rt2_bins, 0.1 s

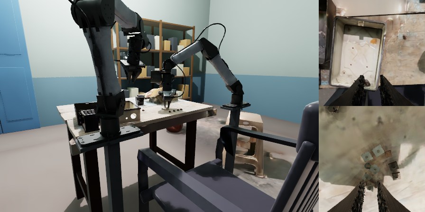R 247 -45 15, 1 0 -100, 51 86 0, 19. L 203 215 185, 36 -1 -93, -6 -100 -1, 22. Camera -519 575 245, 78 -58 -23, -59 -81 0

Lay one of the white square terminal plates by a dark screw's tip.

0 128 128 128 128 128 128 209 128 128 128 128 128 128 198
